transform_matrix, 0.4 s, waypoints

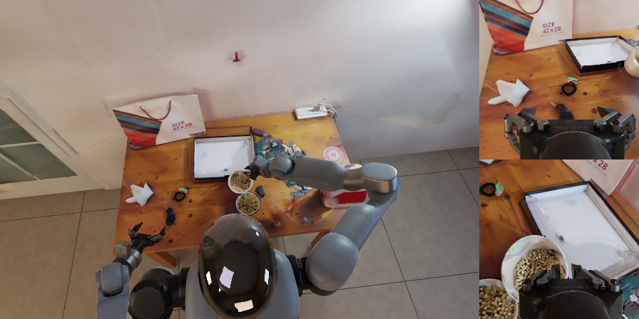R 533 -71 98, 43 45 -78, 85 -49 18, 19. L 299 336 162, 77 -24 -59, -28 -96 3, 102. Camera -86 -8 1303, 49 -3 -87, -11 -99 -3
right matrix: 0.301 0.853 0.427 0.533 0.744 -0.490 0.454 -0.071 0.596 0.181 -0.782 0.098; gripper: 0.019
left matrix: 0.570 -0.277 0.774 0.299 -0.139 -0.961 -0.241 0.336 0.810 0.029 -0.586 0.162; gripper: 0.102

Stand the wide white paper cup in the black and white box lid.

right matrix: 0.297 0.851 0.434 0.534 0.745 -0.490 0.452 -0.071 0.597 0.189 -0.779 0.098; gripper: 0.001
